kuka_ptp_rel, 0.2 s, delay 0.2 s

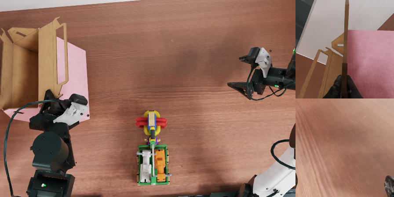R joints -27 113 68 -37 -61 -80, 387 -276 106, 44 75 -50, 85 -52 -3, 97. L joints -12 37 16 15 -25 56, 296 260 249, 97 23 -11, 3 -53 -85, 2. Camera 38 20 909, 33 -1 -94, -7 -100 -1

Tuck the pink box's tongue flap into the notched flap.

R: PTP_REL {A1 0.00, A2 0.07, A3 0.02, A4 0.05, A5 0.00, A6 -0.01}
L: PTP_REL {A1 -5.27, A2 5.44, A3 -1.28, A4 7.02, A5 -5.35, A6 3.77}
L: GRIP(0.0)
